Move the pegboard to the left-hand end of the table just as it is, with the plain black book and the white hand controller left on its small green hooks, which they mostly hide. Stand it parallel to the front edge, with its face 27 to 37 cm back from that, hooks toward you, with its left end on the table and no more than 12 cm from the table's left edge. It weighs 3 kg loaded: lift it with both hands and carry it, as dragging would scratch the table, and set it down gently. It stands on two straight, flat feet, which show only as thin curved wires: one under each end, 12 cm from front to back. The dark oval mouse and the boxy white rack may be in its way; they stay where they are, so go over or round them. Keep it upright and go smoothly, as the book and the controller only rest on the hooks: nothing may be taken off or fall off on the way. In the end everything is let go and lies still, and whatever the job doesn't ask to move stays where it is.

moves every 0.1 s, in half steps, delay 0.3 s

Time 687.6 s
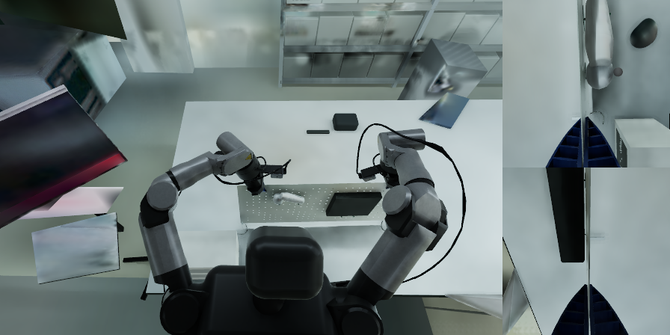C555 R625736385523597500500500600001e591653323 L504735385535594501500501400001e432667341

R477498492e480482500 L478504500
R471498493498502498499 L470502501498502500500
R471498493 L472502501
R469500493 L470502499496502502500e491492493
R471500493498502500499 L472504499e491490493
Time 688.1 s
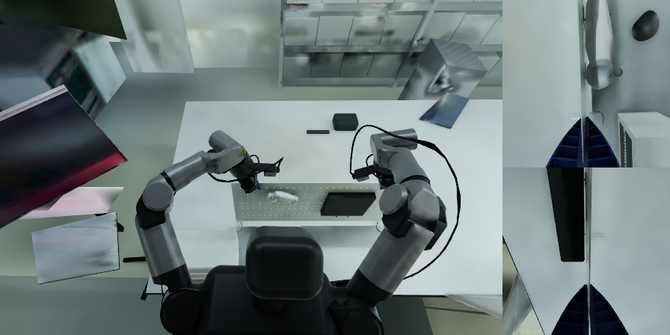C555 R619735385523597500501499600002e588650323 L498735387535594501499501400001e429667340

R469498495 L470502499
R470496497 L468502499498502500500
R480498496 L480504496
R481500494 L481506494
R475498492 L475506492
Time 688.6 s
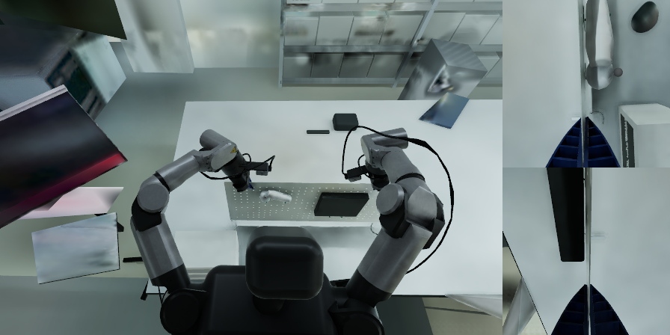C555 R612735384523597500503500600002e586648323 L491735388535594500497501400001e425667339

R469498495 L469504493
R469498495 L469504493
R481500494 L481504492e493490493
R481500494 L481504492e493488491
R475498494 L475504492
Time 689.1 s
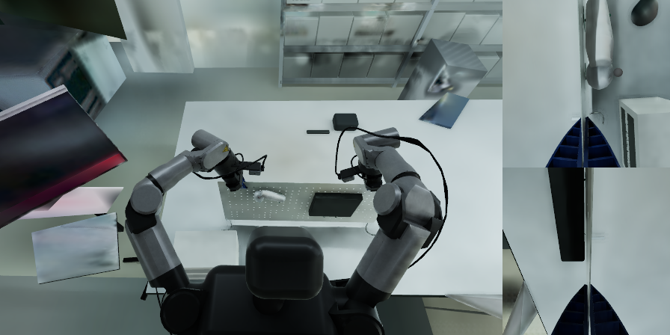C555 R606735384523597500503500600002e583646322 L485735388535594500497501400001e421667337

R469498495 L469502493
R469498495 L469504493
R481500494e502502500 L481506492
R481500494e504502500 L481506492
R473502492 L475506490
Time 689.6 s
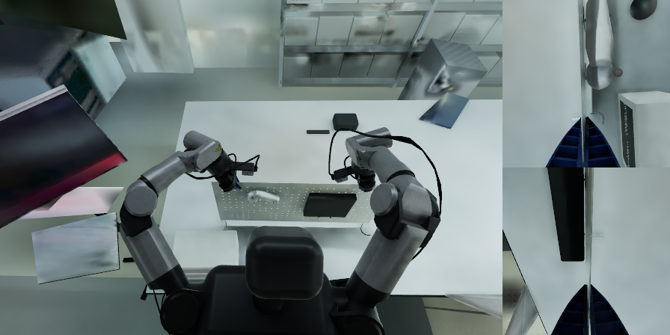C555 R600735384523597500503499600002e581645322 L479735388535594500497501400001e418665335

R467502493 L467506491
R467498493 L467506493
R481498494 L481506494e495490492
R481500494 L481506492e495488492
R475498494 L473504492
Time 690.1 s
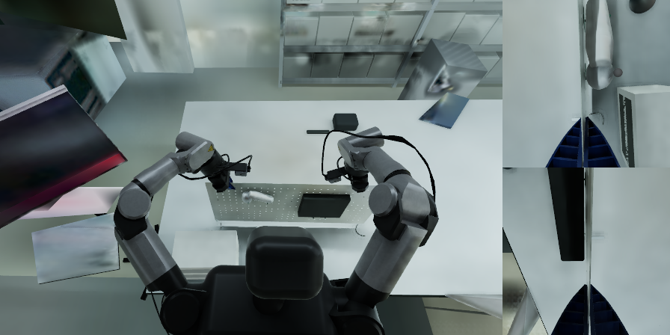C555 R594735383523597500503499600002e580644322 L473735388535593500497501400001e414665333

R467498495 L467504493
R469498493e498502502 L467504491
R481500494e506504501 L481506492
R481502494 L481506492
R475502492 L475508490
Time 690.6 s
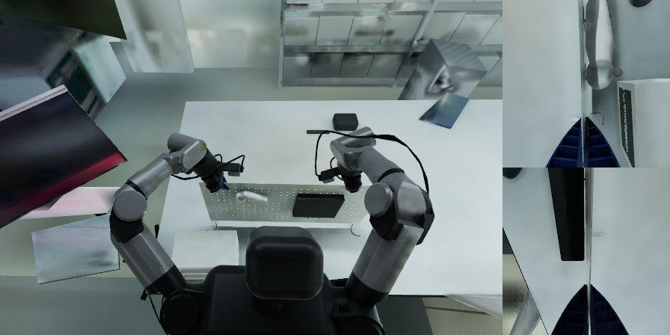C555 R588735383524597500503499600002e577643323 L467734387536593500497501400001e412664331

R467500491 L467506491
R469500491 L467506491
R481498494 L481506492
R481498494 L481506492e497490492
R475498494e498504504 L475506492e495490490
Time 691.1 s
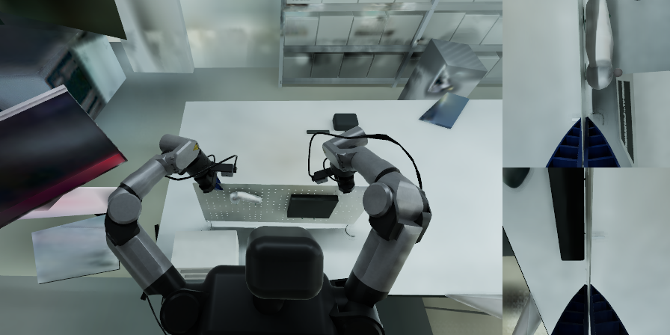C555 R582735383523597500503499600002e576643323 L461735387535594500497501400001e409664329

R467498495e499506506 L467504491
R467500495 L469504491
R481500492 L481504492
R483502492 L481506492
R477500492 L475506490
